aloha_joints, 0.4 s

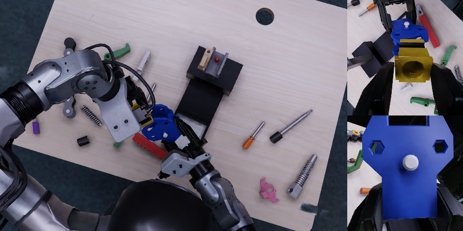R joints -17 -18 45 5 -24 -10 2, 235 59 156, 59 79 -19, 72 -41 55, 40. L joints 52 128 60 -6 -34 -26 -66, 226 124 288, -8 -41 -91, -68 69 -26, 35. Camera 112 11 1082, 16 5 -99, 32 -95 0
[0.910, 2.243, 1.042, -0.105, -0.596, -0.452, -1.156, 0.43, -0.300, -0.309, 0.782, 0.080, -0.425, -0.183, 0.038, 0.49]

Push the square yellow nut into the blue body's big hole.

[1.085, 2.239, 1.360, -0.113, -0.546, -0.362, -1.216, 0.00, -0.277, -0.256, 0.771, 0.186, -0.364, -0.409, -0.092, 0.00]
